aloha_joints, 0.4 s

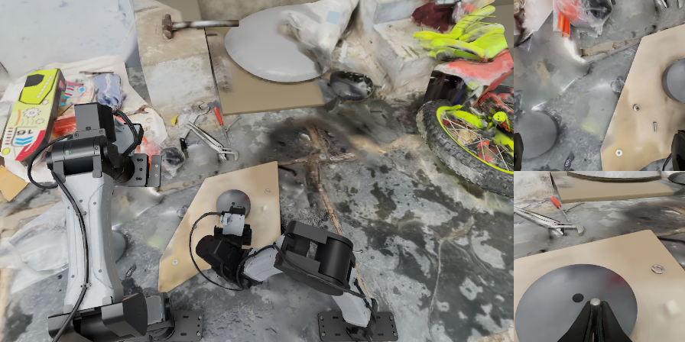R joints 69 119 52 31 71 33, 294 71 71, 98 -9 -18, -9 -100 0, 5. L joints 12 75 96 -83 5 11, 271 292 304, 47 0 -88, 0 -100 0, 98. Camera -133 35 907, 57 -2 -82, 0 -100 3
[0.209, 1.318, 1.676, -1.446, 0.094, 0.186, 1.00, 1.203, 2.071, 0.912, 0.547, 1.242, 0.581, 0.05]

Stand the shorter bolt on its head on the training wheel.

[0.209, 1.318, 1.676, -1.446, 0.094, 0.186, 1.00, 1.180, 2.109, 0.966, 0.573, 1.221, 0.544, 0.00]
